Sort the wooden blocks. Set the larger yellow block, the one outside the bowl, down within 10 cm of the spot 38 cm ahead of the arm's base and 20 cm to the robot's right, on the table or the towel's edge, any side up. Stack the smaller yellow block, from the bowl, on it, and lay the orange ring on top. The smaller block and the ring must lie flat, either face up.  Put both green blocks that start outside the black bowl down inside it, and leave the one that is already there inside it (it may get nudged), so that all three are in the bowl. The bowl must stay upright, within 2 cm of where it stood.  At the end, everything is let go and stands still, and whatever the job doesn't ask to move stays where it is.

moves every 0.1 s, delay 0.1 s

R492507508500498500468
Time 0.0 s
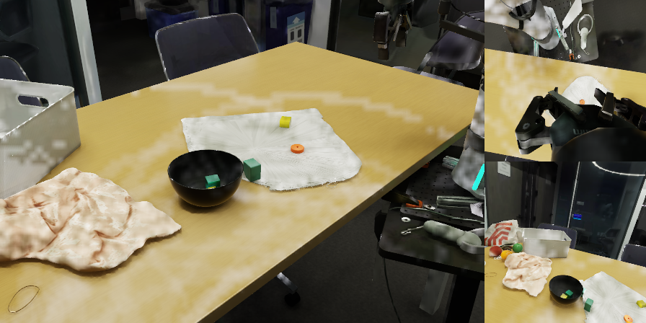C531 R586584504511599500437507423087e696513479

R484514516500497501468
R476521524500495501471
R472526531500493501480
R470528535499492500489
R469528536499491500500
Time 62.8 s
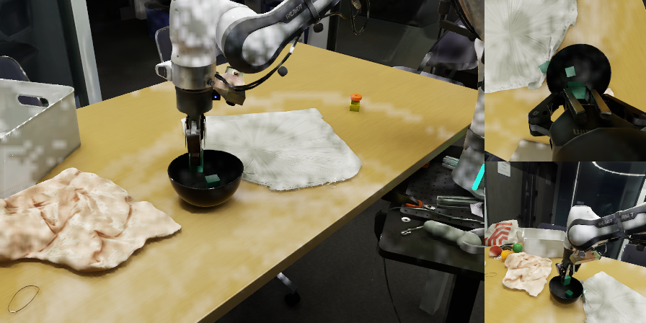C531 R475631468498600500501500400038e589531497

R491525499
R494523499
R495518499
R497516499
R498514499
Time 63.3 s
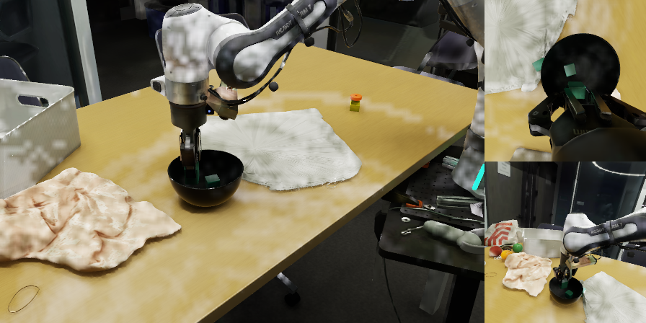C531 R473639468500600500500500400038e585537496

R499514500
R499515500
R499516500
R500515500
R500512500
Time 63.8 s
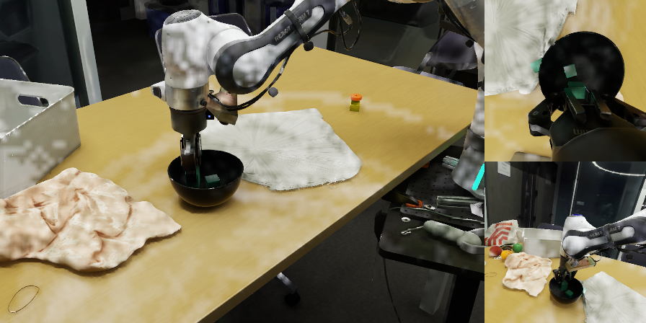C531 R474641468501600500500500400038e585538496

R500510500
R500508500
R501507500
R501507500
R501506500
R501505500
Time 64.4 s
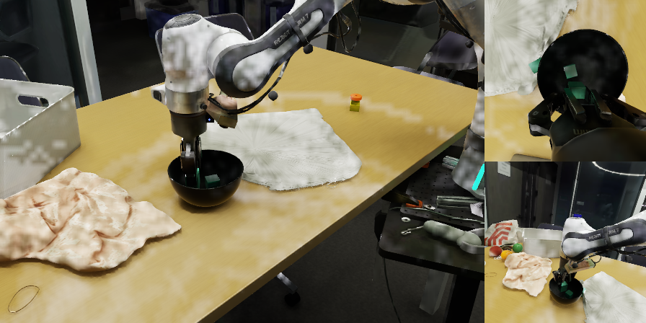C531 R474643468501600500500500400038e584539496

R500503500
hold
hold
hold
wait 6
R500498500500500500514
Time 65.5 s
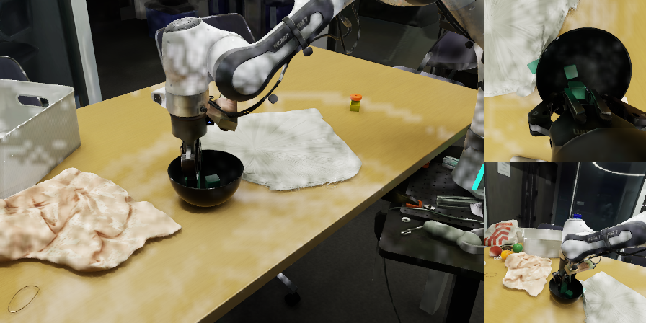C531 R474644468501600500500500400038e584540496

R500498500500500500510
R500498500500500500510
R500498500500500500505
hold
hold
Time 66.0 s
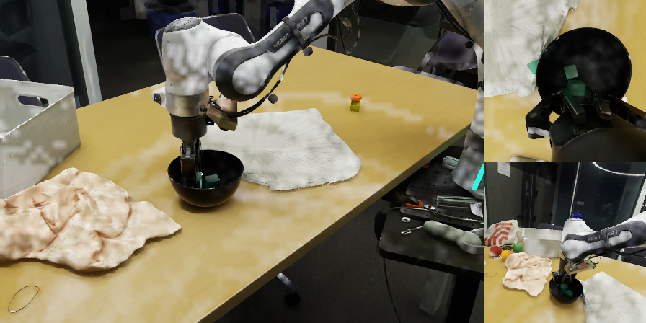C531 R474644468501600500500500400048e584539496

hold
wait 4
R501488500
R501475500
R503463503499506498500
R505457505497511495500
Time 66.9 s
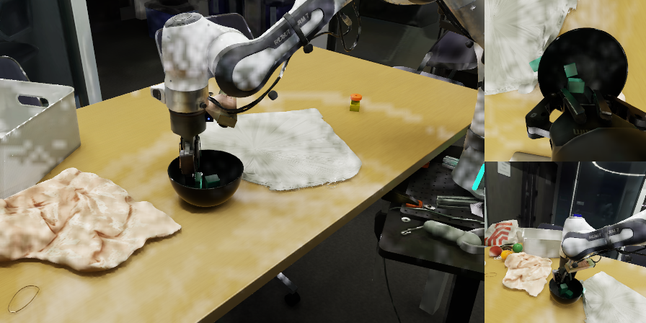C531 R473641468500600500500500400048e585538496

R509461510495518492500
R510467515493522490500
R511477521492525489500
R511484523491526489500
R511489524491526489500
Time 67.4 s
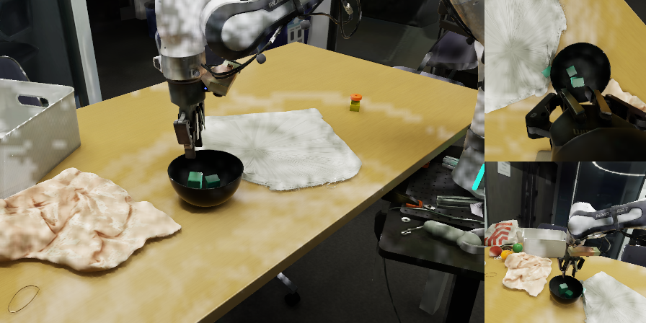C531 R475627474508600494473496404048e587535499

R512492523491526489500
R512494522491526489500
R512495521490527489500
R512497521490527489500
R513499521490527489500
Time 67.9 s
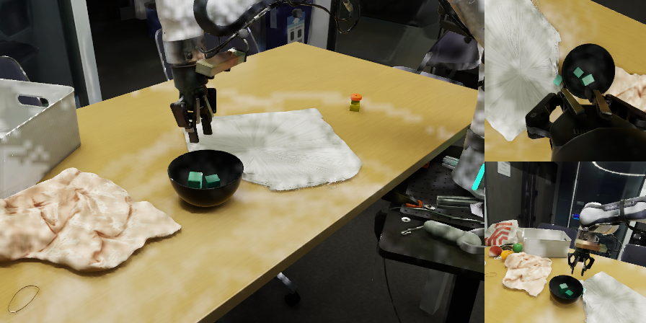C531 R479625485515597481443493418048e587535505

R513501522491526489500
R514504521491526489500
R515509520491526489500
R516513519490526488500
R517519515491525489500
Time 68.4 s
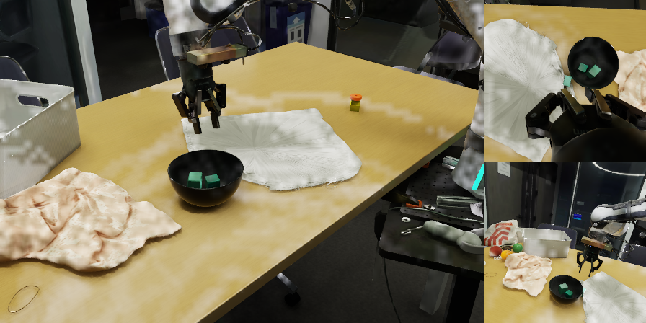C531 R481626494517594469421494439048e587536510

R515521510491523490500
R513521505492520492500
R508515500494514495500
R504514496496509497500
R502512493497506498500
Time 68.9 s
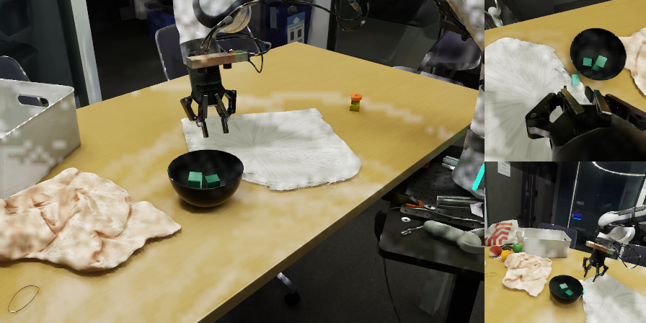C531 R486632499518589459409500459048e588536515

R501513491497505499500
R500514491497505499500
R500515491497505499500
R499515491497505499500
R499513492497504500500
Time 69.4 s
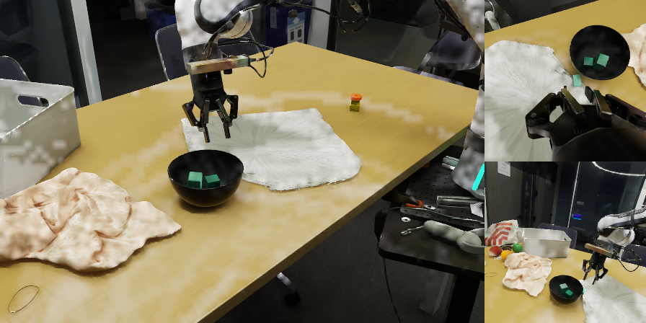C531 R487635498518589457407502463048e587536515

R499510493497503500500
R499507494497503500500
R498505494497503500500
R498505494497503500500
R498505494497502501500
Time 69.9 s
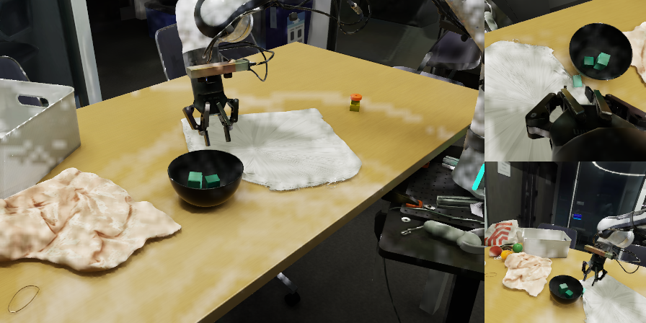C531 R487637497518588457407502464048e587536515

R499505496
R500504497
R500501499
hold
hold
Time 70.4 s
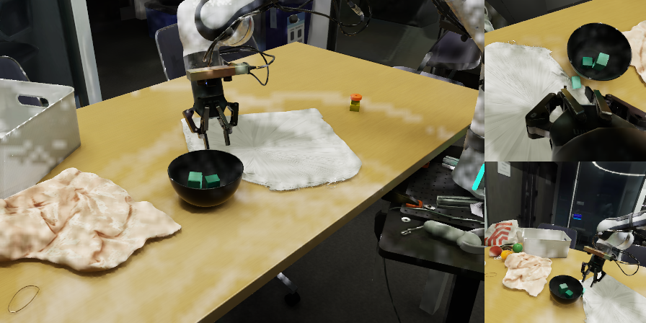C531 R487638496517588455406501466048e587537515

hold
hold
hold
hold
hold
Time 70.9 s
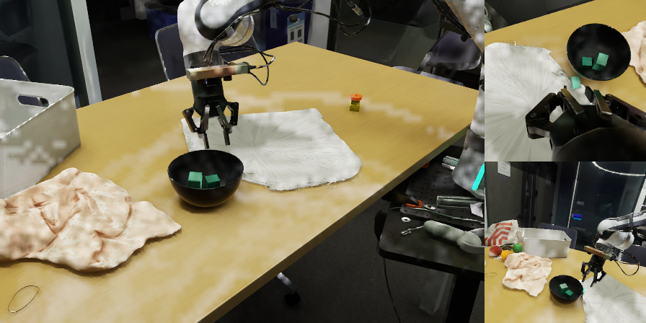C531 R486638496517587454406500467048e587537515

hold
R500505497
R500509494
R501514492500501500500
R502519491
